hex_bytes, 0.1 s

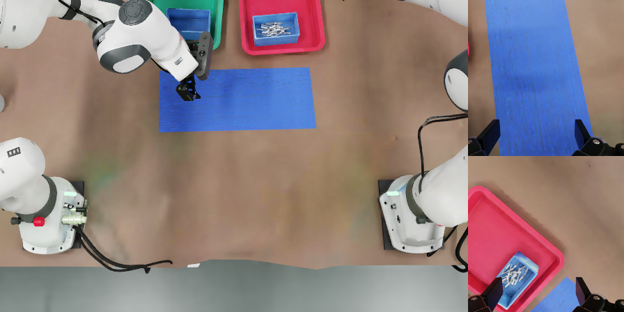R 256 1020 709, -1 100 -1, 72 0 -70, 87. L -109 1117 475, 31 95 -5, -13 -1 -99, 88. Camera 1257, -1 97 23, 100 1 0

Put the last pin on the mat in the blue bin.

8067FE80580080080000080080080080080080000B
